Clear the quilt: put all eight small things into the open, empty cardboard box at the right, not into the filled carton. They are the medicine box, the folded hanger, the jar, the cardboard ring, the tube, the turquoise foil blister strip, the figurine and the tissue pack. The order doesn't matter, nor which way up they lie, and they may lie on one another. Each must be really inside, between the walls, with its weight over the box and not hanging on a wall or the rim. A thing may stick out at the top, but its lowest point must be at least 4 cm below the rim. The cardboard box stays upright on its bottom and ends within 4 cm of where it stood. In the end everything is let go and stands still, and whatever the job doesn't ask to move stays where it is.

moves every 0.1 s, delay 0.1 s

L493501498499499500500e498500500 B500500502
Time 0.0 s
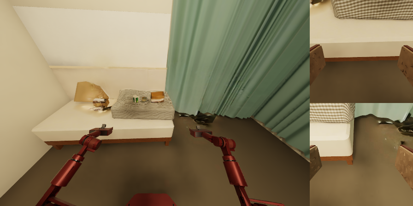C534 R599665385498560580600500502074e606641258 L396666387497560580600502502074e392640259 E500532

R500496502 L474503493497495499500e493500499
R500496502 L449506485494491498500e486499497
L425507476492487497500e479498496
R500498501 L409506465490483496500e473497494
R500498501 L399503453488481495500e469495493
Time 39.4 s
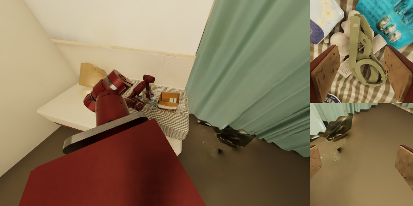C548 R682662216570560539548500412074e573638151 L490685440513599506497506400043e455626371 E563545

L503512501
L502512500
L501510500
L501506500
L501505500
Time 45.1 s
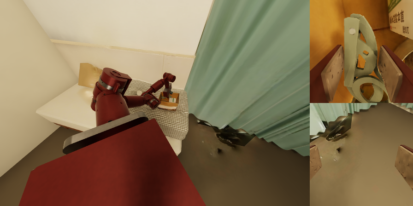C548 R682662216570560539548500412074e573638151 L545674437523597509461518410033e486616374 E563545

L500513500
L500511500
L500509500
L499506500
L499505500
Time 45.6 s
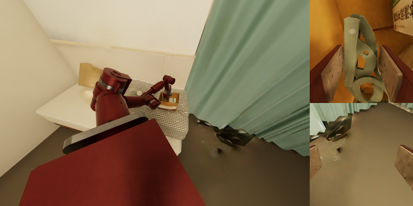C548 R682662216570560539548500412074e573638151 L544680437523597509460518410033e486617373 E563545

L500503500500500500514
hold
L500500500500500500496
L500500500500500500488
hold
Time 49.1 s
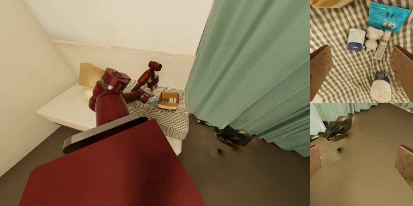C548 R682662215570560538548500412074e573638151 L497663446505600508436509424058e463615381 E563545

L442579503501512512500e467517483
L457551500500508509500e478510489
L481520500500503503500e491504495
L497503500
hold
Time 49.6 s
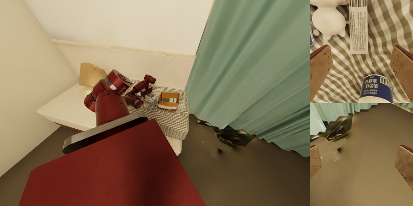C548 R682662216570560539548500412074e573638151 L479686447494599508427501432058e453620376 E563545

hold
hold
L499506502500500500480
L498511504500500500480
L498513504500499500494
L499511504
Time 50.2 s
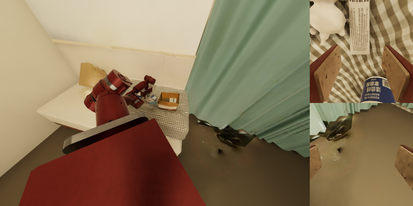C548 R682662216570560539548500412074e573638151 L478690448494599509427502432040e453620376 E563545

L499511503
L499512502
L500512501
L500509500
L500506500
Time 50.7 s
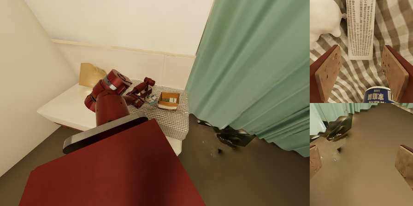C548 R682662216570560539548500412074e573638151 L478696449494599509428502431039e455620377 E563545

L500506501
L500505501
L500503500
L500502500
L500502500
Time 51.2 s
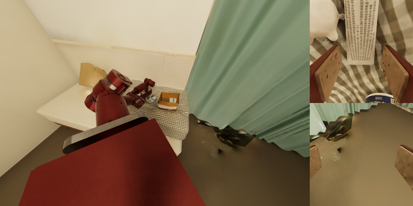C548 R682662216570560539548500412074e573638151 L477698449494599509428502431039e455620377 E563545

L500502500
L500502500
L500501500501500500461
L500500500501500500461
L500500500500500500473
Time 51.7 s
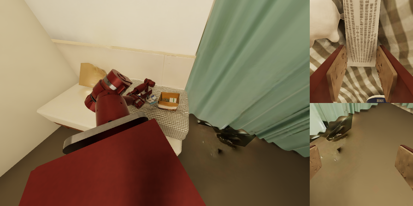C548 R682662216570560539548500412074e573638151 L478698450495599510427503431028e455620377 E563545

L500500500500500500473
L500500500500500500473
L500494500
L500488500
L500487500
L500487500
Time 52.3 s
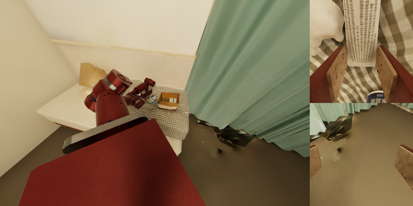C548 R682662216570560539548500412074e573638151 L478695449495599509427503432028e455620376 E563545

L500486500
L499492500
hold
hold
hold
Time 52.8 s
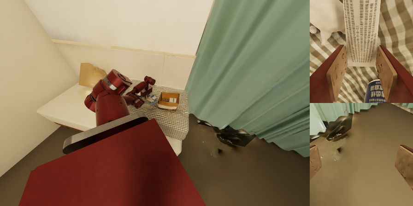C548 R682662216570560539548500412074e573638151 L479691450495599510427503432028e456619377 E563545

hold
L509491500500499500490e505498502
L529467500501495499490e517495505
L549439499503490497490e530492508
L556421495505487496490e537488509
L552415491506487496490e538484509
L538426489505488497490e533484508
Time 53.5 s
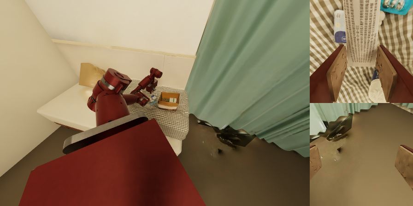C548 R682662216570560539548500412074e572638151 L500659447496599515442510419028e466616380 E563545

L522452493503492498490e521488506
L509480497501498499490e509495502
L502495499
L501500500
hold
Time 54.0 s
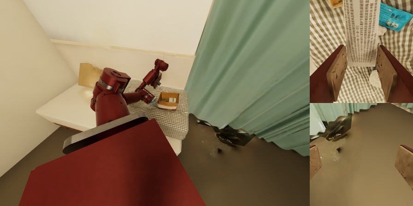C548 R682662216570560539548500412074e573638151 L506647445497598517448513415028e477612381 E563545

hold
L516511499501498499490e508502496
L551535495502493498490e527505487
L575551488503492498490e541504479
L560541486502495499490e534502482
L529515493e516500493
L507502499
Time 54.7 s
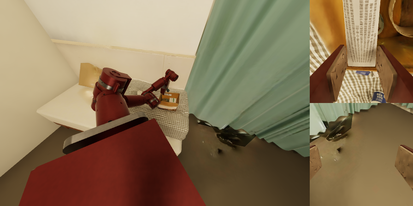C548 R682662215570560538548500412074e572638151 L532664441498598520457517412028e487614375 E563545

hold
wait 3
L500506500
L500512500
L499514500
L499514500
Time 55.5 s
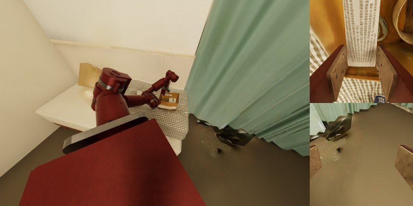C548 R682662216570560539548500412074e573638151 L531667442498598521457518411028e487614375 E563545

L500515499
L500514499
L499513500
L499514501
L499514500
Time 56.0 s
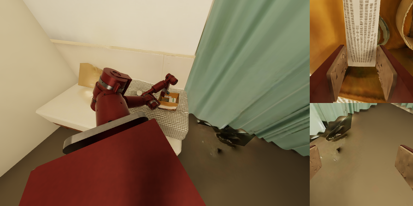C548 R682662216570560539548500412074e573638151 L531675442498598521457518411028e487616373 E563545

L500514500
L500514500
L500514500
L499510500
L499506500
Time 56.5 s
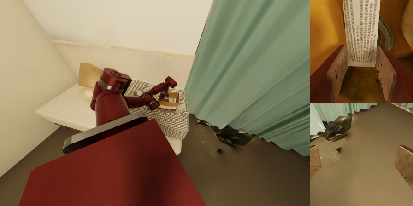C548 R682662216570560539548500412074e573638151 L531682442497598521457518411028e487617372 E563545

L500502500500500500514
L500500500500500500508
hold
hold
hold
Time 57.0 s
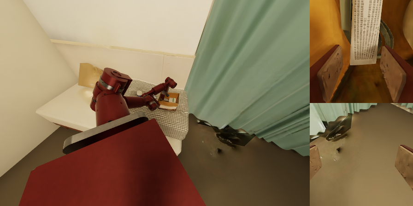C548 R682662216570560539548500412074e573638151 L531682442498598521457518411036e487617372 E563545

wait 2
L500494500
L500488500
L499486500
L500487500
L500487500
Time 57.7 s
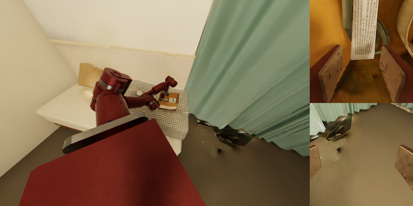C548 R682662216570560539548500412074e573638151 L531678441497598520457517411036e487616373 E563545

L499492500
L499492500
L500488500
L500486500
L499485501
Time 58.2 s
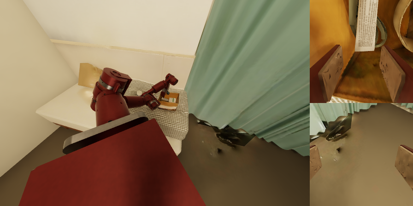C548 R682662216570560539548500412074e573638151 L531672441497598520457517411036e487615373 E563545

L500486501
L500492500
L500493500500500500538
L499490500500500500538
L500493500500500500513
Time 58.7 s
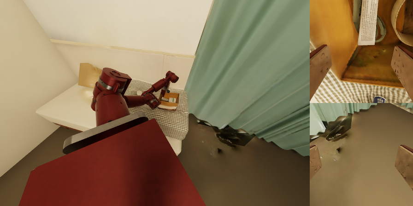C548 R682662216570560539548500412074e573638151 L531666441497598520457517411074e487614374 E563545

hold
hold
hold
L489495500499503501500e492502502
L465485500497511502500e477505506
L448476500497516503500e465507509
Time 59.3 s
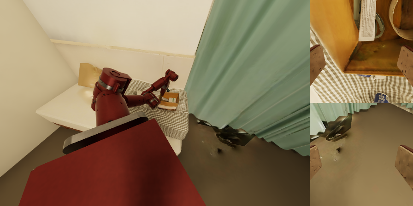C548 R682662216570560539548500412074e573638151 L528663441498598519452516414074e486614375 E563545

L455480499498513503500e470505507
L479491499499505501500e486502503
L495499500
hold
hold
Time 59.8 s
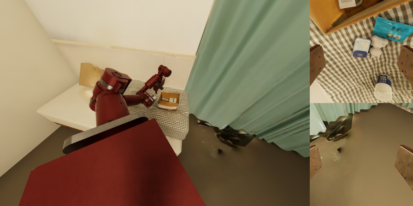C548 R682662216570560539548500412074e573638151 L514656441497598517440512421074e475616378 E563545

hold
L497508500499503501500e496503499
L487530500497511502500e487509496
L475552499496518504500e476515491
L466562497495519504500e470516490
L466556495495517504500e471513490
L476536496497511503500e481508493
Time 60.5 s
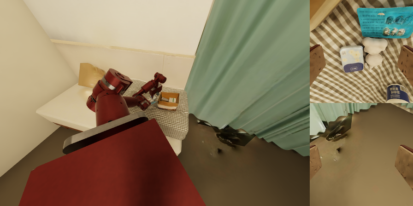C548 R682662216570560539548500412074e573638151 L504678440496599511421504439074e467621375 E563545

L489515498499505501500e492504496
L497503500
hold
hold
hold
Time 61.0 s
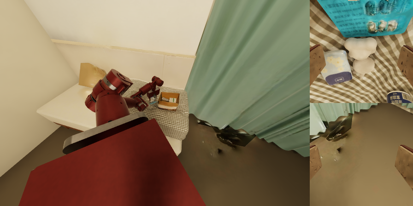C548 R682662216570560539548500412074e573638151 L499685439495599509416501445074e463623373 E563545

L500505501500503500487
L499511503500506500487
L498513503500507500500
L498513503500506499500
L499513502
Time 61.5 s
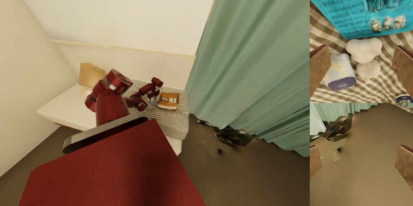C548 R682662216570560539548500412074e573638151 L499690440497599510412502453062e462623373 E563545

L499513501
L500512501
L500510501
L500506501
L500504501
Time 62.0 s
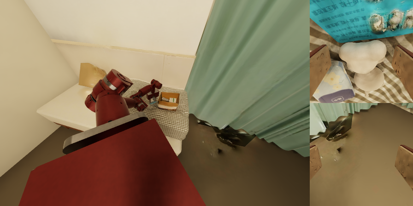C548 R682662216570560539548500412074e573638151 L498695441497599510412502453062e462623373 E563545

L500505500
L500505500
L500504500
L500502500
L500502500
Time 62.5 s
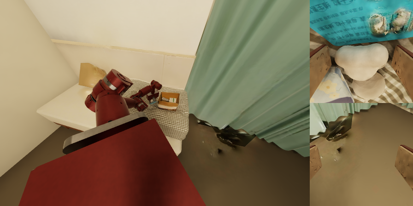C548 R682662216570560539548500412074e573638151 L497697441497599510412502453062e462623373 E563545

L500501501500500500460
L500500500500500500460
L500500500500500500460
L500500500500500500460
L500500500500500500460
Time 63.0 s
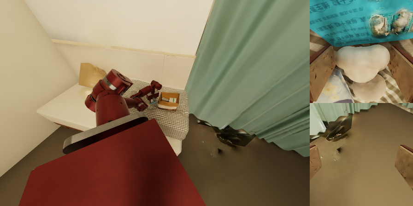C548 R682662216570560539548500412074e573638151 L497698441497599510412502453053e463623373 E563545

L500494500
L500488500
L500486500
L500486500
L500487500
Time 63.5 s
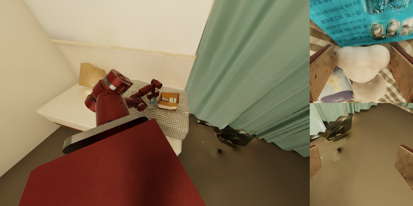C548 R682662216570560539548500412074e573638151 L498693441497599510411502454053e462623373 E563545

L500492500
L500498501
hold
hold
hold
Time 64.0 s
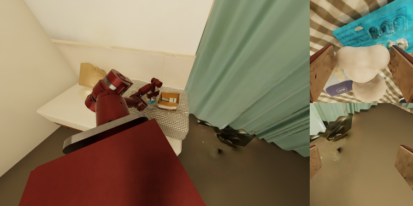C548 R682662216570560539548500412074e573638151 L498691441497599510411502454053e462622374 E563545

hold
L503494500500499500490e502499501
L511478499499494499490e508496504
L520458498498489497490e515491509
L525442497497486496490e520486512
L524432494497484495490e523482514
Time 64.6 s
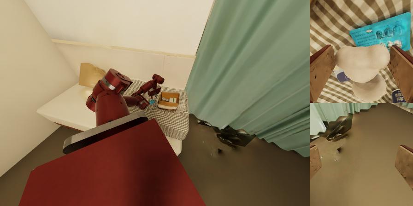C548 R682662216570560539548500412074e573638151 L505675440499600506420503440053e468618377 E563545

L520426491497483495490e523480514
L514429489496484496490e522478514
L509436488497486497490e520478513
L504452489498490498490e515483509
L501470494499494499490e509489506
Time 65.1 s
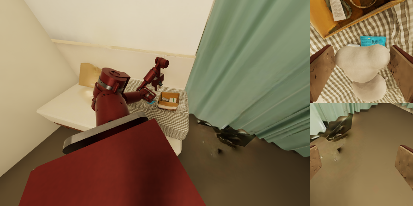C548 R682662216570560539548500412074e573638151 L512640434504600502440504420053e477609383 E563545

L500488498e504495503
L500498499
hold
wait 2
L505504499499499499490e502501499
L515513496499495499490e506505494
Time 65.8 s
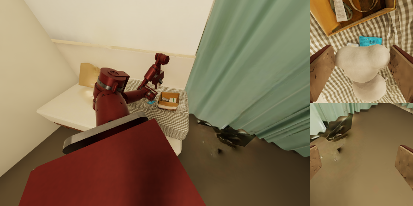C548 R682662216570560539548500412074e573638151 L512637434505600501442504419053e480608383 E563545

L527524491499490498490e510511488
L536533485498487497490e512515483
L539537480496485496490e513517480
L540539476496485496490e514517478
L536536476496486497490e512516478
